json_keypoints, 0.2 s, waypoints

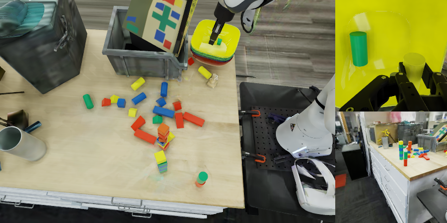R 372 -342 141, 17 8 -98, 30 95 13, 29. Camera 508 364 824, 4 -45 -89, -100 -8 0
{"arm": {"points": [351.1, -351.7, 258.6, 364.4, -364.6, 137.6, 378.9, -318.5, 144.1]}}

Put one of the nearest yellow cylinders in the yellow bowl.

{"arm": {"points": [345.8, -355.1, 223.9, 366.1, -352.8, 105.2, 371.6, -333.8, 108.2]}}
